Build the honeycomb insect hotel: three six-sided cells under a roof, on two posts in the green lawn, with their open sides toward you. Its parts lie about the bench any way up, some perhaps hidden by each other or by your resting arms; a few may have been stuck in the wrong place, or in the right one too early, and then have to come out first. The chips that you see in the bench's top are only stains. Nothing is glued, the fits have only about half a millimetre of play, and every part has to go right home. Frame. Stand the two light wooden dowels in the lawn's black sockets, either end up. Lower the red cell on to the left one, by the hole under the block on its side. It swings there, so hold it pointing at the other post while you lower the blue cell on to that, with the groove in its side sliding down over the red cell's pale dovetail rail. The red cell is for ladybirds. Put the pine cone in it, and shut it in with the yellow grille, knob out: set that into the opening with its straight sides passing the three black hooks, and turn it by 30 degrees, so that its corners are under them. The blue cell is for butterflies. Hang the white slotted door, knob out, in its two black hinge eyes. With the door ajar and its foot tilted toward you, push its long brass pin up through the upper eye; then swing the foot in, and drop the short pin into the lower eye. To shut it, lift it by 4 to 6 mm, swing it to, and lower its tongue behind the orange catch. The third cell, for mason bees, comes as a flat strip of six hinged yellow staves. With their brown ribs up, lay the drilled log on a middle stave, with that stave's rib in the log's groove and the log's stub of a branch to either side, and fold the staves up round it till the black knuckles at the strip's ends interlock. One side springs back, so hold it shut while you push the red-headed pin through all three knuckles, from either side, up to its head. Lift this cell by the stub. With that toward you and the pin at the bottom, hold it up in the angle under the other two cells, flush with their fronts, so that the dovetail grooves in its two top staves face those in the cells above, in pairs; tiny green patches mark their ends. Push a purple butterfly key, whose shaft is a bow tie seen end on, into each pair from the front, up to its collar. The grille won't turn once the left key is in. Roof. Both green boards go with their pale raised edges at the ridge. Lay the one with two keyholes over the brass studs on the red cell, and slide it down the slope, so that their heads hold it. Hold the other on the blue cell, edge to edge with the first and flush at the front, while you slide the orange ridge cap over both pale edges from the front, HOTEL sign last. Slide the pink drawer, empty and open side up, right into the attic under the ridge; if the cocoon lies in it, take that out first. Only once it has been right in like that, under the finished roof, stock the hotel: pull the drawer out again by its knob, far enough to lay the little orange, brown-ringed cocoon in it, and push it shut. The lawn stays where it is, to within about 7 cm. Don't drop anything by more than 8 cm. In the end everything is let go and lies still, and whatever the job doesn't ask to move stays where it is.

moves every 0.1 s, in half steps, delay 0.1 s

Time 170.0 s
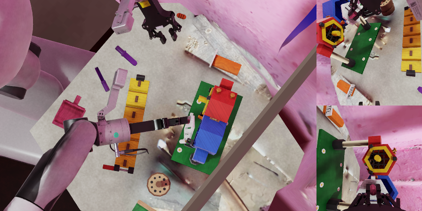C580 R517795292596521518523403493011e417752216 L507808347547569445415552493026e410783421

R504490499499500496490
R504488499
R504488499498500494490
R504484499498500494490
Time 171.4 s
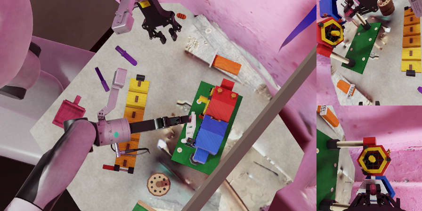C580 R517792292597518519519402495011e417751215 L507808347547569445415552493026e410783421

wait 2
R500504500
R500506500
R500508500
R500510500
R498512501
R498514501
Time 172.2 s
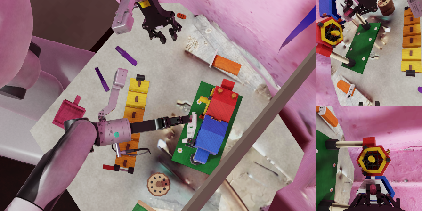C580 R518792292597517519518402495011e418751215 L507808347547569445415552493026e410783421

R496516501
R496516501
R496516501
R496514501
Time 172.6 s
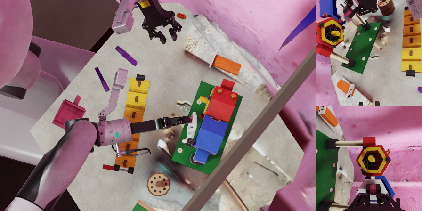C580 R518792292597517519518402495011e418751216 L507808347547569445415552493026e410783421

R496514501
R496514501
R496514501
R496512499
R497510499
R497508499
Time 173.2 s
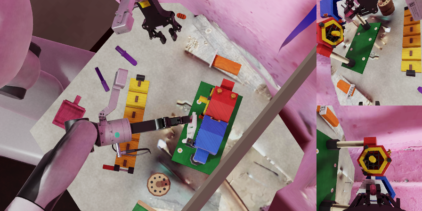C580 R518793292597517519518402495011e418752216 L507808347547569445415552493026e410783421

R497508499
R497508499
R496506499
R496506499502500506490
R496506499503500508490
R497502497503500508490
R497502497502500506490
hold
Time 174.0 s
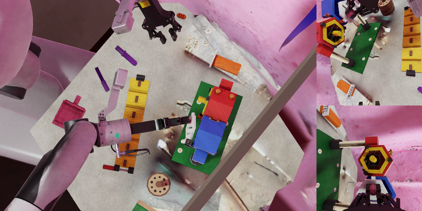C580 R517794292596520519522403494011e417751215 L507808347547569445415552493026e410783421

R499498503501500504490
hold
hold
hold
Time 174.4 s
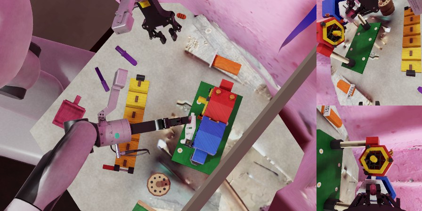C580 R517794292596522519523403493011e417750215 L507808347547569445415552493026e410783421

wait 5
R500500500
hold
R497498499501500497490
hold
R500496500
R502492499499500496490
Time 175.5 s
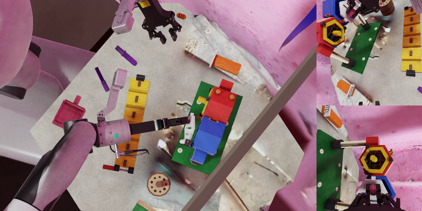C580 R517794292596522519524403493011e417750215 L507808347547569445415552493026e410783421

R502490499
R504488499
R504486499501500496490
R504484499498500494490
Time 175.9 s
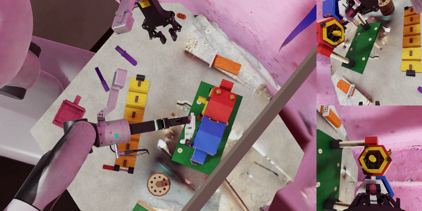C580 R517793292596521519523403493011e417750215 L507808347547569445415552493026e410783421

R504484499497500492490
R504486499497500492490
R504492499498500494490
R502496499
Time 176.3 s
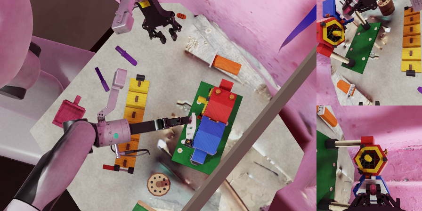C580 R517791291597518519519402494011e417750215 L507808347547569445415552493026e410783421

R502496499
R503496501
R501496502
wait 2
R502498499499500492490
R502498499498500484490
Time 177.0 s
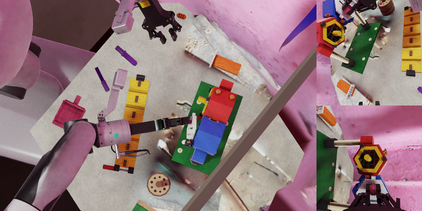C580 R518790291597516518517402495011e417751215 L507808347547569445415552493026e410783421

R502508499497500484490
R502510499495500485490
R502510499493500486490
R500510500493500486490
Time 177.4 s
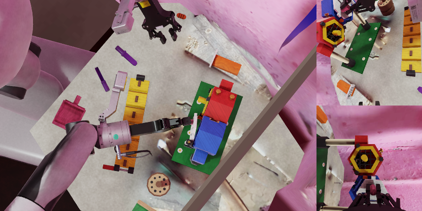C580 R519790291598504518504400498011e417754216 L507808347547569445415552493026e410783421

R500508500497502491490
R500506500
R500506500
R500508500
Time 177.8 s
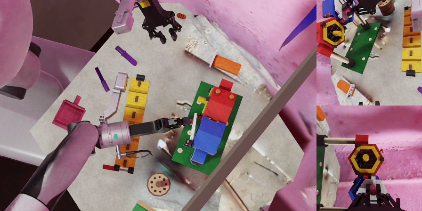C580 R519791291598499518498400500011e417756218 L507808347547569445415552493026e410783421

R500512500
R500512500
R500508500
R500504500
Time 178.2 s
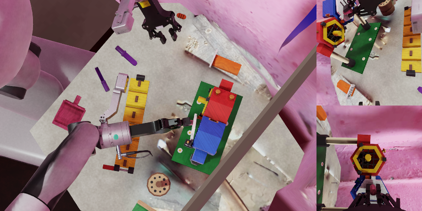C580 R519792291598498517498400500011e418757219 L507808347547569445415552493026e410783421

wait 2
R502502499499506498490
R506502498497512499490
R506502500500516500490
R508500499500516500490
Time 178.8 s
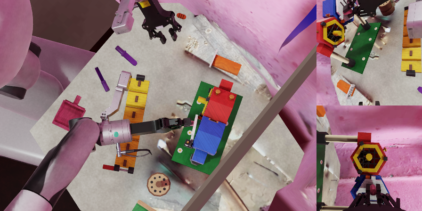C580 R519792290599498512498400502011e419759220 L507808347547569445415552493026e410783421

R506502500500516500490
R506502500503516501490
R506502500503514501490
R504502501500510500490
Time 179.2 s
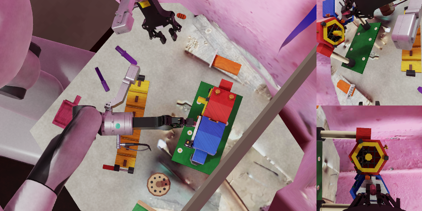C580 R521792290600498500498400501011e420764225 L507808347547569445415552493026e410783421

hold
R500504500
R501506497
R502508499
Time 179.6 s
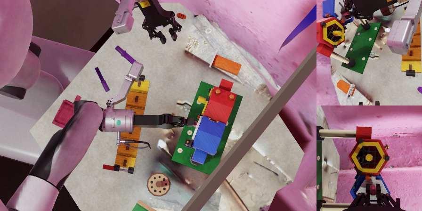C580 R521793290600498497498400502011e421766227 L507808347547569445415552493026e410783421

R500510500e489514506
R500510500e489514506
R499510498
R499506498
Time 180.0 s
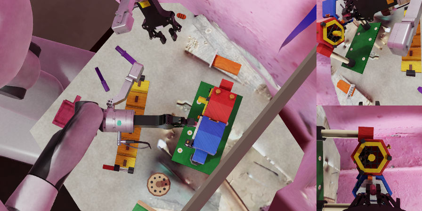C580 R521794290600497497497400501011e420768228 L507808347547569445415552493026e410783421

R497506499
R499506498
R500504500
R500504500
R499504498
R499504498
R500504500
R500504500501502502517
R499504498501502502517
R500502500500500500513
R500494500
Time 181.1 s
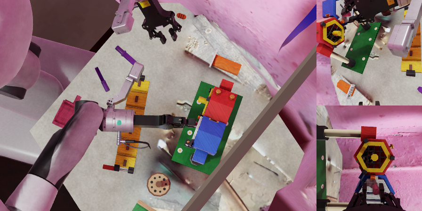C580 R521795290600499496499400501025e420768228 L507808347547569445415552493026e410783421

R500494500
R501494502
R501496502
R477496502500500500511
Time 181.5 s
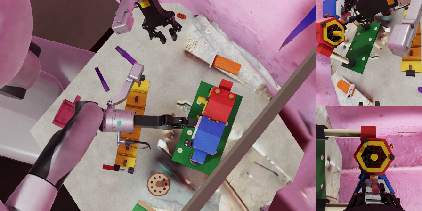C580 R521795290600498496498400501026e419768228 L507808347547569445415552493026e410783421

R458498502500500500511
R467506501501500502507
R482508502501504502508
R487502505500508500507
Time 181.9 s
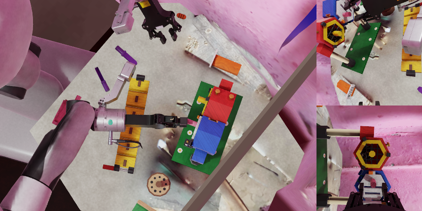C580 R516794290600498496498400501038e417769227 L507808347547569445415552493026e410783421

R495502510503510501509
R506504511503510503506
R512502511503512501509
R511508507503514503506e450568556
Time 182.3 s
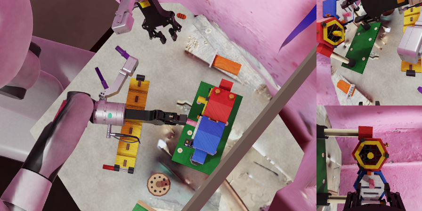C580 R516793292599497490497400502048e415774232 L507808347547569445415552493026e410783421

R508518506505514507509
R508514506504514505506
R504508505503508501500
R504510505503508503506
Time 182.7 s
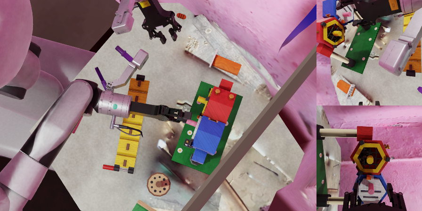C580 R518793293598498481498400501057e408785242 L507808347547569445415552493026e410783421

R510504505503510501506
R506506506503506501500
R506508504503508503506
R510504505501510502506e487522552
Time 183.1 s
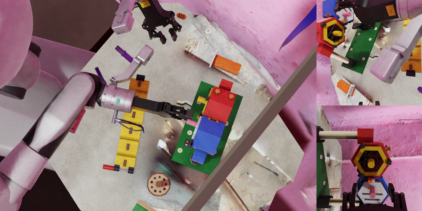C580 R520794294597499476499400500063e407788249 L507808347547569445415552493026e410783421

R505506509503508503500
R501510502
R499504498
R499504498
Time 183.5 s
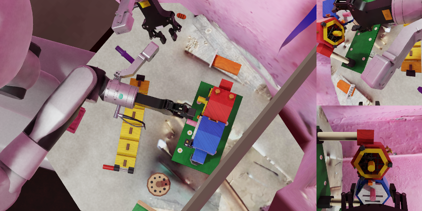C580 R521794295596500472500400499068e406791255 L507808347547569445415552493026e410783421

hold
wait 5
R514500497
R528498494502500499500
R532494495e498508530
